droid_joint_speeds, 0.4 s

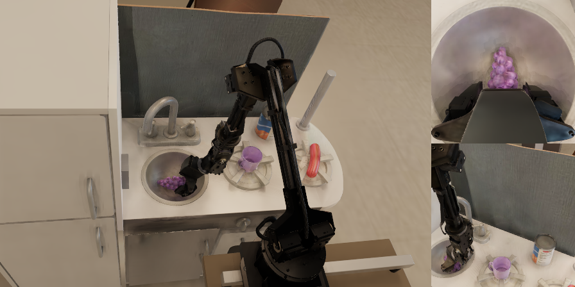R joints 13 54 27 104 24 -163, 278 128 -23, 12 42 -90, 96 -27 1, 51. Camera -200 249 763, 59 -22 -78, -13 -98 17

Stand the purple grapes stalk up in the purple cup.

[0.04, 0.09, -0.07, 0.08, 0.00, -0.05, 0.00]
